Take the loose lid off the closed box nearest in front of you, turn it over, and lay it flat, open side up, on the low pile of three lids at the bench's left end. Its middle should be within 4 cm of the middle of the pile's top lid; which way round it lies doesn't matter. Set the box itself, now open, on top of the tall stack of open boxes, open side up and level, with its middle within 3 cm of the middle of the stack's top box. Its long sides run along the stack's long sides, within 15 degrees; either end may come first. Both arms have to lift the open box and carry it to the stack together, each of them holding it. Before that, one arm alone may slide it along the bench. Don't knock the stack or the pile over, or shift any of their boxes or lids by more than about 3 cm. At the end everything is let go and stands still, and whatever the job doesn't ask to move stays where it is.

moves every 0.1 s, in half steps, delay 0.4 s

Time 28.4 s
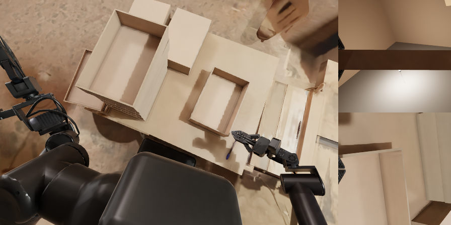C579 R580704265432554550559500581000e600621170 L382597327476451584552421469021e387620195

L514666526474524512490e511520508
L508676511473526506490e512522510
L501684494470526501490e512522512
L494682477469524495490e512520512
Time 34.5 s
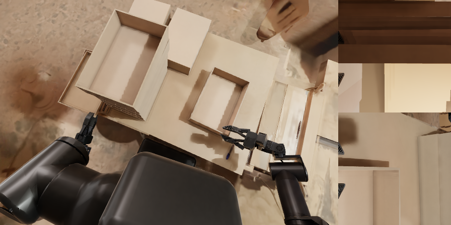C579 R568710267423552537544500590034e595631180 L391717294528499596500400499034e397639210

L499504480
L499504480
L499494482
L499484480
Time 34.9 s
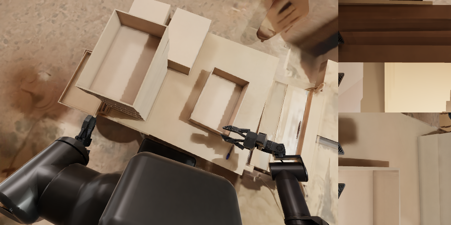C579 R568710267423552537544500590034e595631180 L390717290528500596500400499035e396638209

L495476481
L495482481
L498492486
L499502492e491492497
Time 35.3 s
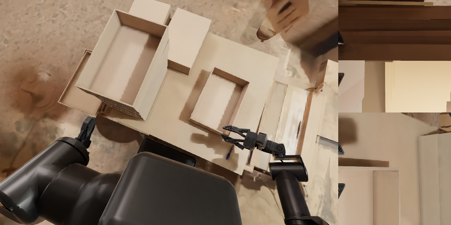C579 R568710267423552537544500590034e595631180 L390715288528500596500400499035e396636206

L499504496e492494503
L503504493
L499502494
L499502496
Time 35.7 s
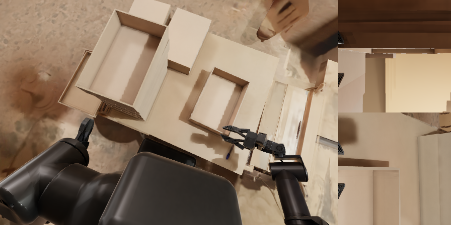C579 R568710267423552537544500590034e595631180 L389713286528500596500400499035e395634203

hold
hold
hold
L515512490495506507500e499496494
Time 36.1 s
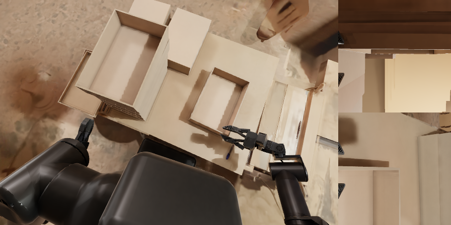C579 R568710267423552537544500590034e595631180 L389713286528500596500400500035e394633203

L551538466483522521500e493482481
L590566429471542537500e483464468
L614578387465558550500e473444458
L620564360471564557500e470430452
L616536350480562556500e470418452
L606502362491554546500e471416458
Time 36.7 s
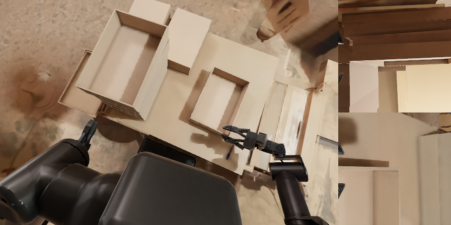C579 R568710267423552537544500590034e595631180 L402724276546522586523403512035e391627199

L592470388500542536500e476420465
L574456420506528523500e482434475
L547464452504514512500e490458485
L519484477501506504500e495482495
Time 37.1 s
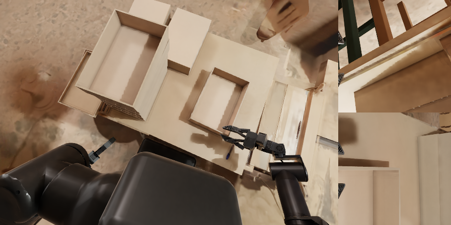C579 R568710267423552537544500590034e595631180 L423731253561550561560420506035e387616192

L503494495
hold
hold
hold
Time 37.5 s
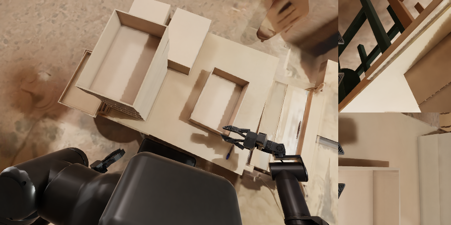C579 R568710267423552537544500590034e595631180 L433725242562556555569428496035e385607188

L515502504500502500500e500506502
L557508517504508499500e507522507
L617508538512516500500e514546514
L668498563520522501500e521566521
L701478582528524500500e529580530
L718450599538522500500e536588539
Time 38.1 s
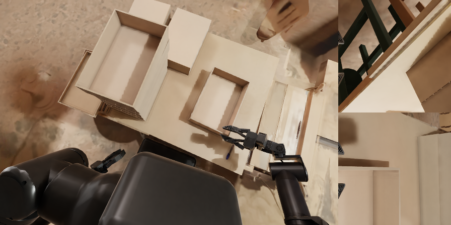C579 R568710267423552537544500590034e595631180 L437726242563557553570428493035e385609189

L722416611548520499500e542590548
L712382613554516498500e543586556
L691356606556510495500e543578558
L662342590553504492500e542566558
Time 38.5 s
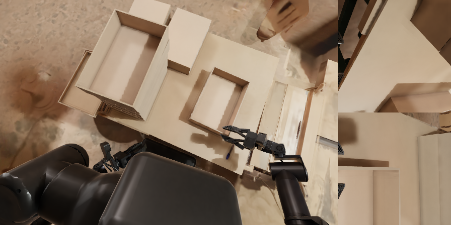C579 R568710267423552537544500590034e595631180 L473724255570550551570435469035e390621194

L625350572547500491500e537554553
L588376547537498490500e529540542
L553420528521498493500e518524527
L524466512508500497500e508510513
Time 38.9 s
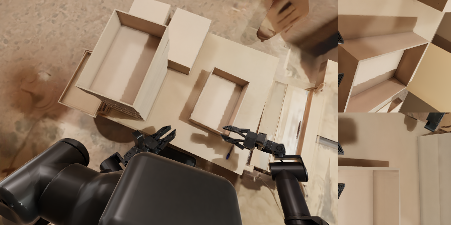C579 R568710267423552537544500590034e595631180 L511698275574529561566453442035e397636203

L507490505
hold
hold
hold
